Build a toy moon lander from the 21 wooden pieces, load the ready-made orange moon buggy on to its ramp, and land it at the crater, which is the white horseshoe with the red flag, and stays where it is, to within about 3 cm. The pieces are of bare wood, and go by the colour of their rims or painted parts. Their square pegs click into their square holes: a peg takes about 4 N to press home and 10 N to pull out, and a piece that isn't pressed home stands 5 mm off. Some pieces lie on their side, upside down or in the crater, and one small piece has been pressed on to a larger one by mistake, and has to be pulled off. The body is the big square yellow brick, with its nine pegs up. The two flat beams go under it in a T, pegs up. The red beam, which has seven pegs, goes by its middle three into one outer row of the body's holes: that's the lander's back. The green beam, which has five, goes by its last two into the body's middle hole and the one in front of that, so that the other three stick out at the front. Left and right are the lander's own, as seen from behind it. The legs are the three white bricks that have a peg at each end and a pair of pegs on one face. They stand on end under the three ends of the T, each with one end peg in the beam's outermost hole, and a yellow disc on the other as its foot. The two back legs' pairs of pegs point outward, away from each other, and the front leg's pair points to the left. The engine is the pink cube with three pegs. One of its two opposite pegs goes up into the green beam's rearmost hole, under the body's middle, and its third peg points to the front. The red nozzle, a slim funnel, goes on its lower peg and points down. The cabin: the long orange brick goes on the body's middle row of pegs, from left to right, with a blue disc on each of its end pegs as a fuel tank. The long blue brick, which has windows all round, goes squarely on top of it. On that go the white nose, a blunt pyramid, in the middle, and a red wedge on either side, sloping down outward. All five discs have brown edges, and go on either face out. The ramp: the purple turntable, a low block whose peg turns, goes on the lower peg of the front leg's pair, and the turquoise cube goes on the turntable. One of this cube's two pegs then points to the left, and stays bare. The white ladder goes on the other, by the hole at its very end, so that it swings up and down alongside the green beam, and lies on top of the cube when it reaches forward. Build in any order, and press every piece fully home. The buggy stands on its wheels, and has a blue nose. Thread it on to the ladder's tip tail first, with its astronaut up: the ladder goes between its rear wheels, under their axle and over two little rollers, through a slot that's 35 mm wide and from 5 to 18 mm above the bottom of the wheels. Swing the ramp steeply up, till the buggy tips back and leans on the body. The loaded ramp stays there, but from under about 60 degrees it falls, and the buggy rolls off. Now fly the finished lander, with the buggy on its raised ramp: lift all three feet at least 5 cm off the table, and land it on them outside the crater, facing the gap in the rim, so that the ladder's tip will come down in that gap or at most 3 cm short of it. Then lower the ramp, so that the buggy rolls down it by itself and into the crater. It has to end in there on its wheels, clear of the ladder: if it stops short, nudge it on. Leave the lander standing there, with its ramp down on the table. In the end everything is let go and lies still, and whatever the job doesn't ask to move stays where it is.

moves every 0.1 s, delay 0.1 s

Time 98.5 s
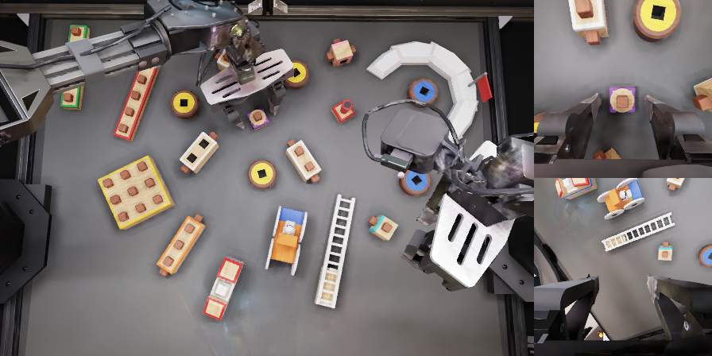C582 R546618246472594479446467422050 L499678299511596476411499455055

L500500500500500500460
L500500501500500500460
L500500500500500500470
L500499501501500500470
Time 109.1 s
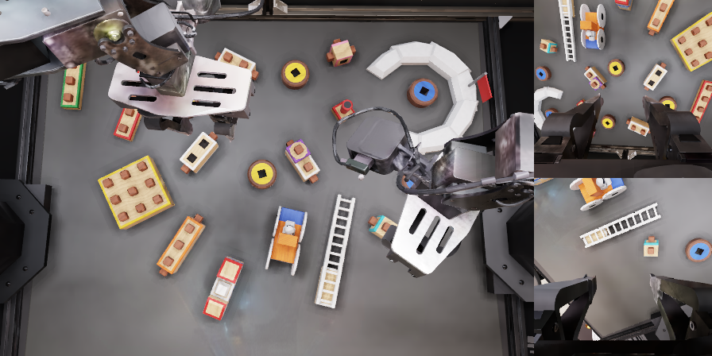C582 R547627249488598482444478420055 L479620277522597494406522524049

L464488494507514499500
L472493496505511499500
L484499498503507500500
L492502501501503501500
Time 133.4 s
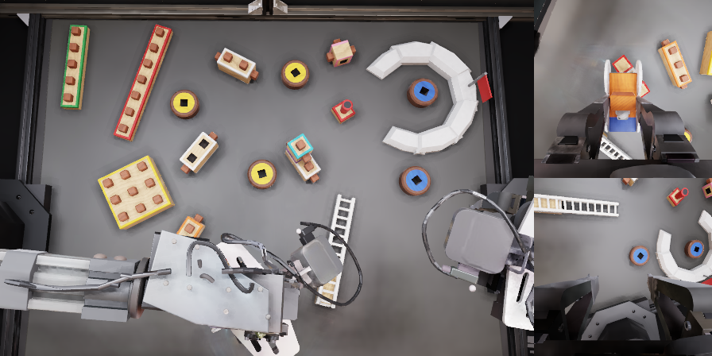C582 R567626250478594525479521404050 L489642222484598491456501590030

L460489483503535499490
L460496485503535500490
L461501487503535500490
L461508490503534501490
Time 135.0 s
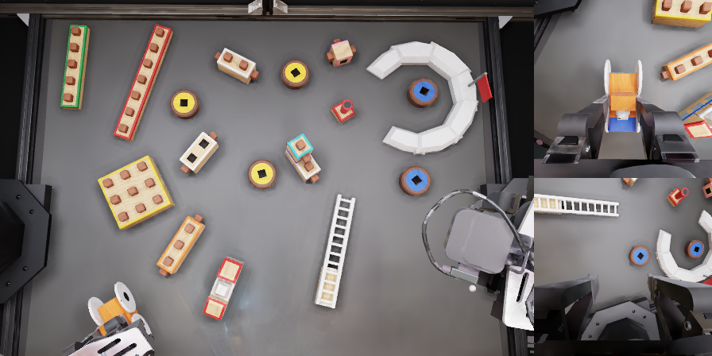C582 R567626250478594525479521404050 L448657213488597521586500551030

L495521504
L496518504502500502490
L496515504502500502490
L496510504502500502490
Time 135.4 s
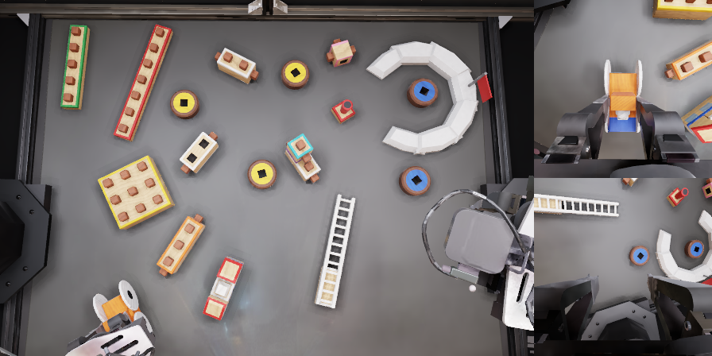C582 R567626250478594525479521404050 L448661213489597521587499550030

L496508504502500502490
L496506504502499502490
L496506504503499502490
L496506503502499502490
L496505503502499502490
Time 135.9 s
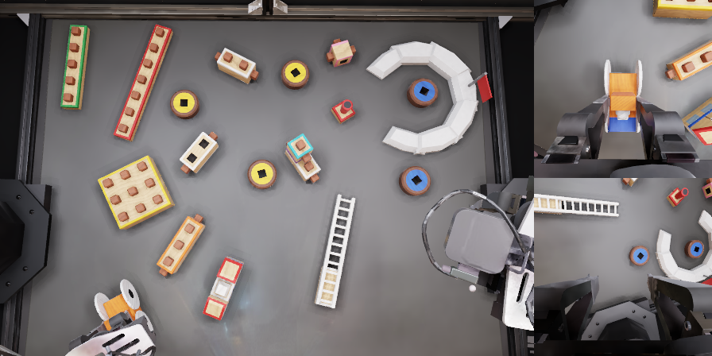C582 R567626250478594525479521404050 L447662214489597521587499550030

L497504503
L498503502
L499501501
hold
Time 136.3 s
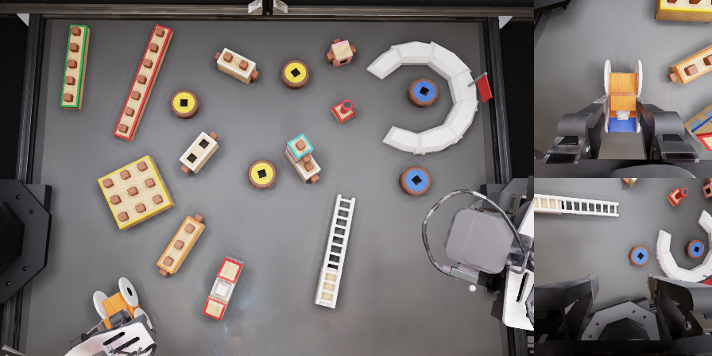C582 R567626250478594525479521404050 L447663214487597522586500550030

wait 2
L499503501
L499505501
L500505501
L501505501
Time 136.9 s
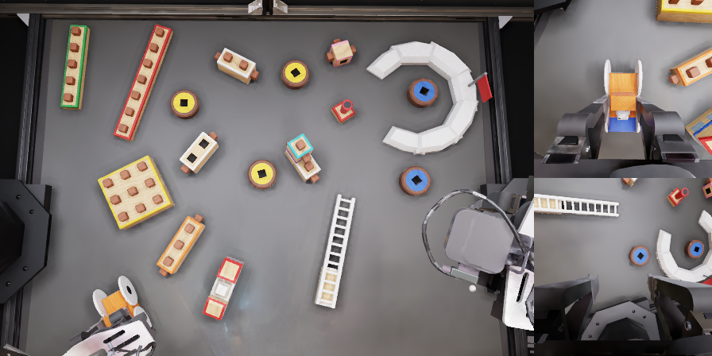C582 R567626250478594525479521404050 L446665215487596523586500550030

L501505501
L501503500
hold
hold
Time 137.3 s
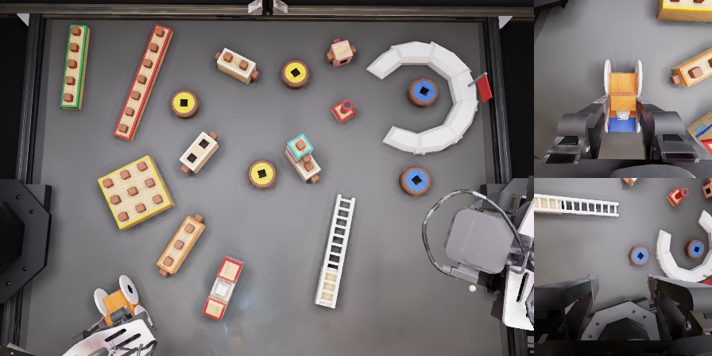C582 R567626250478594525479521404050 L446665215487596523586500550030

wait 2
L501500500500500500514
L501500500500500500509
L501500500500500500508
hold
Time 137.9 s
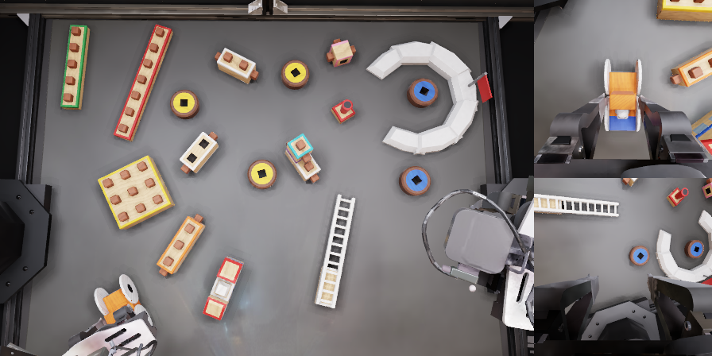C582 R567626250478594525479521404050 L446666215487596523586500550039

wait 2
R502498497499498500500 L502492498500500500510
R503496494497495500500 L504485495500500500510
R506492488494490500500 L513473492500500499506
R508489484492487501500 L520465490
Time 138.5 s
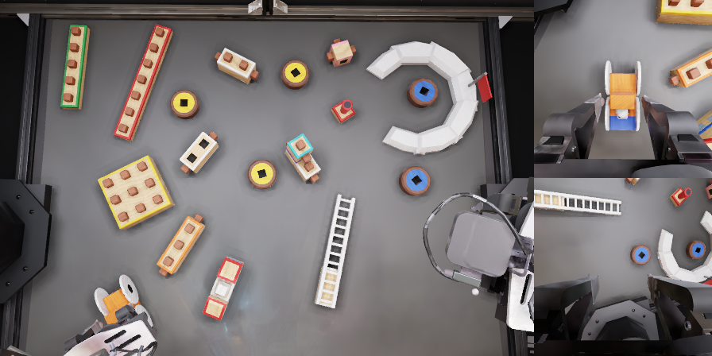C582 R568625248478595520488517402050 L448661214486596524586500551048

R509487482492486502500 L541464493
R509486482492485503500 L557469497
R507489485493488502500 L568479508498499499500
R505490488494491502500 L571486514
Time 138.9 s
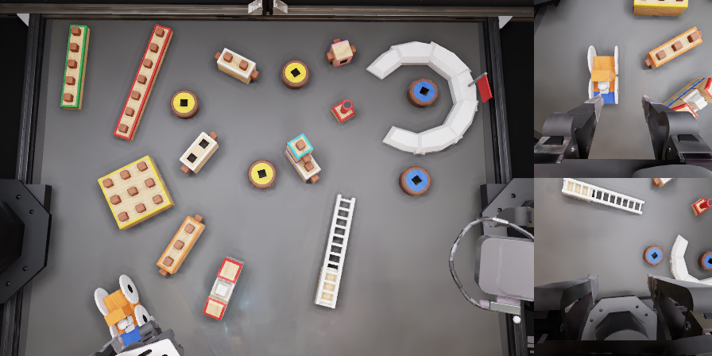C582 R571622244474596509502510401050 L464652213486596523587501549048

R503494493496495501500 L571491522499498498508
R501496496498498501500 L570493527499498498508
R500498498 L567495533499498498505
R500498499 L565496538499498498500
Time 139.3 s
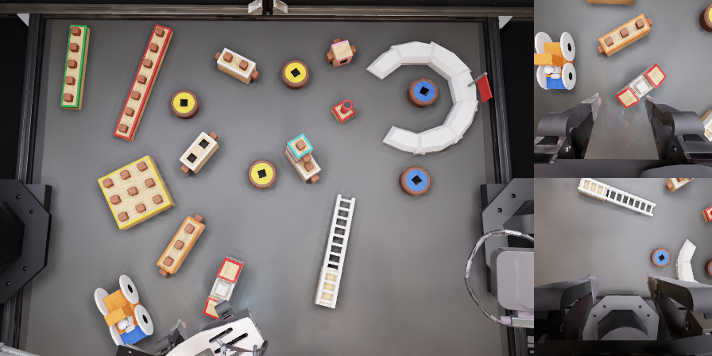C582 R572621242473596506507508401050 L487652221486596522586501550055

L560498543500498498500
R499498499 L557498548500497498500
L551501553500497498500
L547501557500497498500
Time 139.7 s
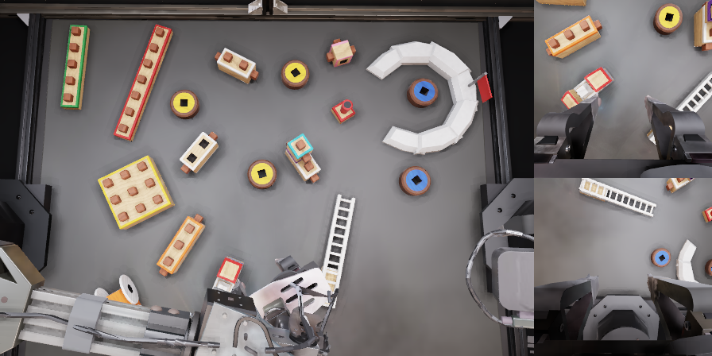C582 R572620242473596505507507400050 L506654237485596522585502552055

L541503561500498498500
L536504563500498498500
L527503560500497497500
L521502555500497497500
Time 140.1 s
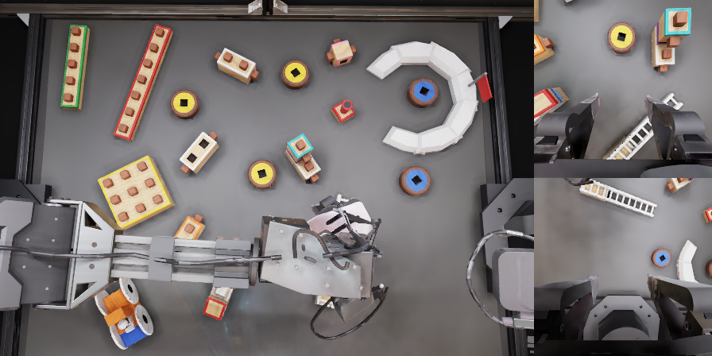C582 R572620242473596505507507400050 L518660259483596522584502555055

L515500544500498497500
L510499535
L507498525
L506497518
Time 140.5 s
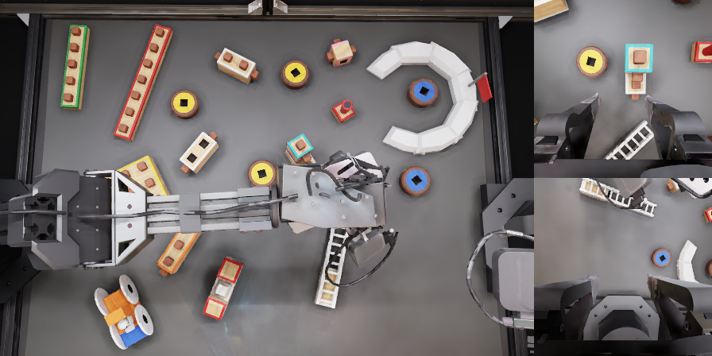C582 R572620242473596505507507400050 L521664272483596521583502556055

L505494511
L504491505
L504489502
L504488502500500497500
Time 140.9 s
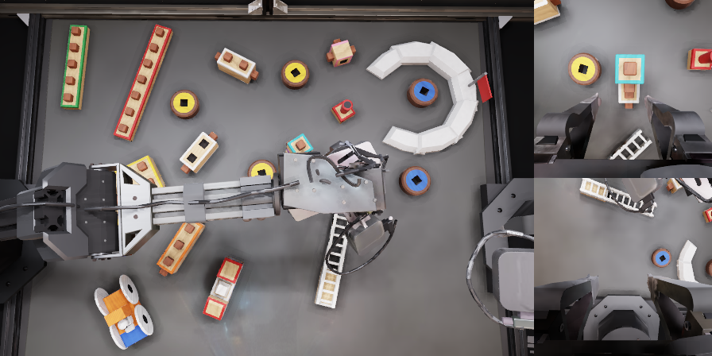C582 R572620242473596505507507400050 L521665274483596521583502556055

L504488502
L503489502
L502492502
L502493502
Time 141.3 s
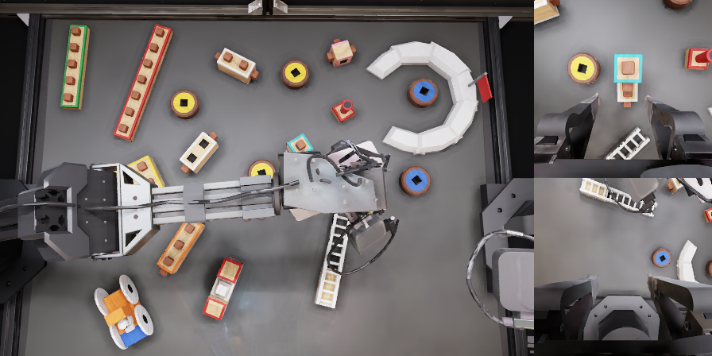C582 R572620242473596505507507400050 L522664275484596521583502556055

L502493501
L501494500
L501495500
L500495499
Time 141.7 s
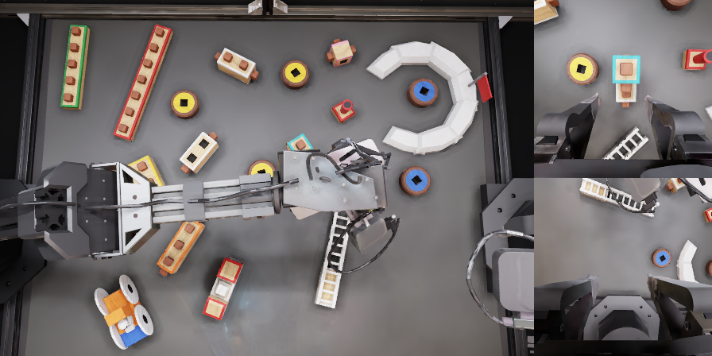C582 R572620242473596505507507400050 L522663275484597521583501556055

L501495500
L501496499
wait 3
L500503504
L500507507
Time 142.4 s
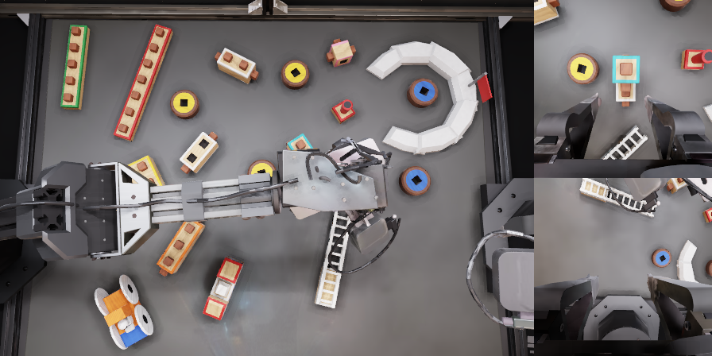C582 R572620242473596505507507400050 L523663275486597521583500556055

L498517510
L496525509
L495523506
L495519504
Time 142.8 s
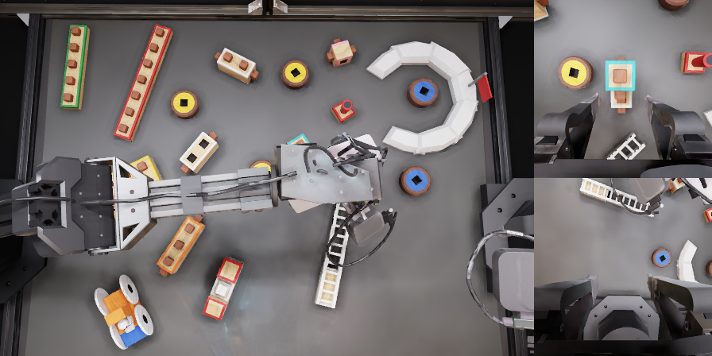C582 R572620242473596505507507400050 L522668278486597521583500556055

L495517503
L495515504
L496512503
L496511504
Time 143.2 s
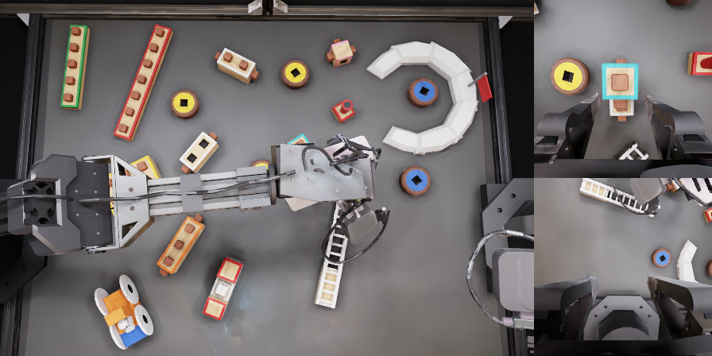C582 R572620242473596505507507400050 L522672278486597521583500555055

L495512503
L496513502
L496509502
L495509502
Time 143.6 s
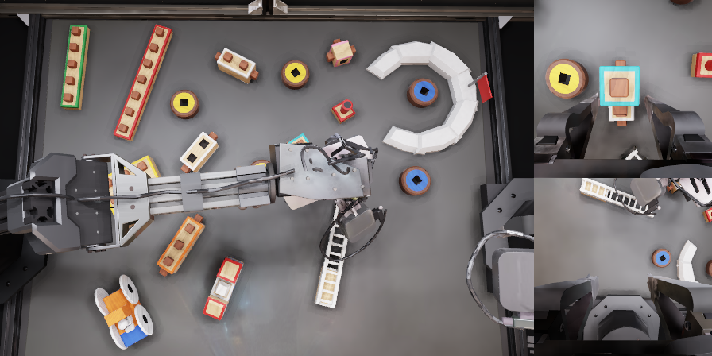C582 R572620242473596505507507400050 L521674279486597521583500555055

L495510503
L496508502
L496507502
L497505501
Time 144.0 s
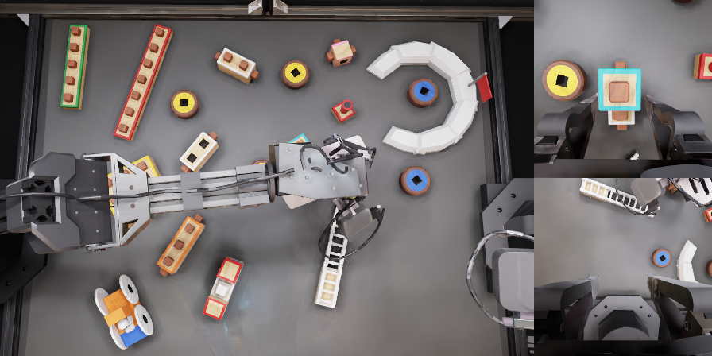C582 R572620242473596505507507400050 L521675279486597521583500555055

L496505501
L497504500
L497504500
L498503500
L498503501
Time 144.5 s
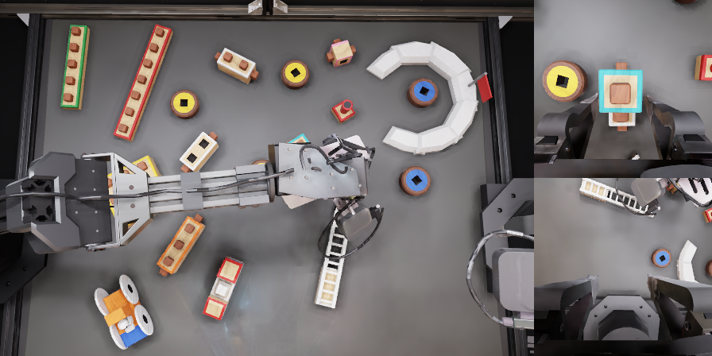C582 R572620242473596505507507400050 L520676279486597521583500556055

L498503501
L499502500
hold
hold
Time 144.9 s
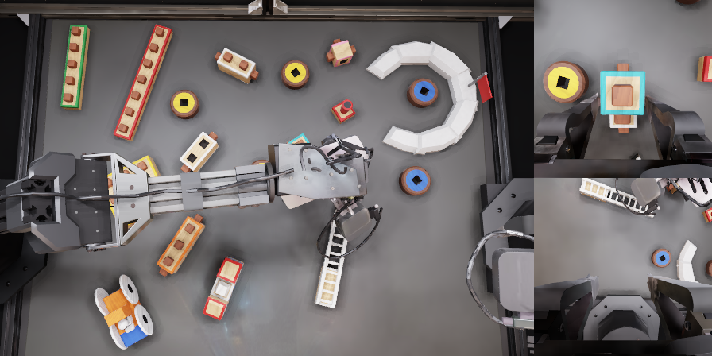C582 R572620242473596505507507400050 L520676279485597521583500556055

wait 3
L500501499500500500460
L500501501501500500460
L500499500501500500460
L499500500500500501469
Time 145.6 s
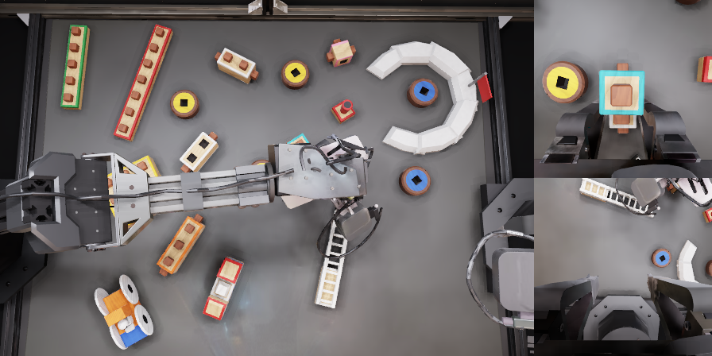C582 R572620242473596505507507400050 L520677279485597522583500556031

L500500499500500500469
L501500499500500500469
L502492500
L501485500
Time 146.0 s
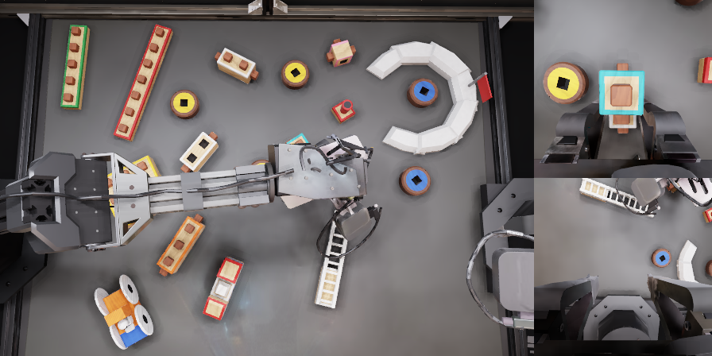C582 R572620242473596505507507400050 L520676279485596521583501556031

L496473497494501501490
L491464496489501502490
L482460494478502503490
L476462492470503503490
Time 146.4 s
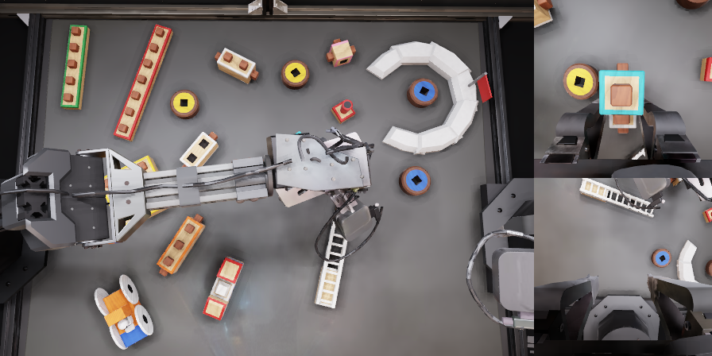C582 R572620242473596505507507400050 L516668277480598509583512554031

L474465491465505501490
L475466488463506499490
L477470485463508497490
L479472485463508495490
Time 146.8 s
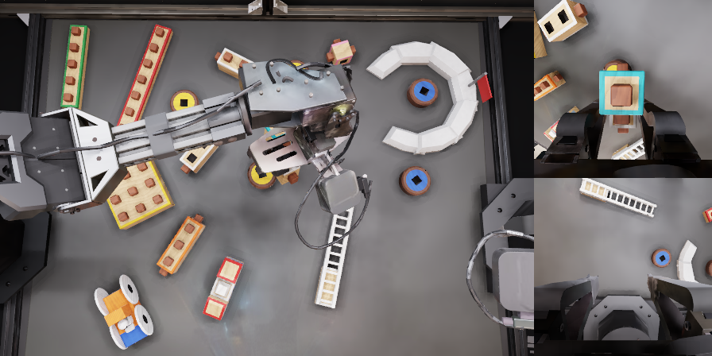C582 R572620242473596505507507400050 L508657274480593469586532539031

L483477485464508491490
L485482487464507488490
L489489490465504485490
L492494492466501483490
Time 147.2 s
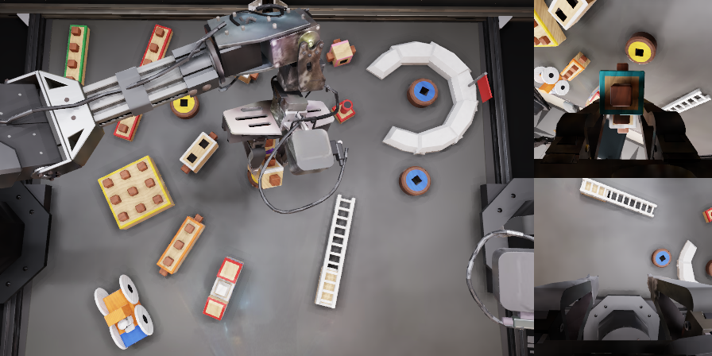C582 R572620242473596505507507400050 L503652270487574434593532518031

L496498496468496481490
L498499498470493480490
L501499500474491481490
L503498502478490482490
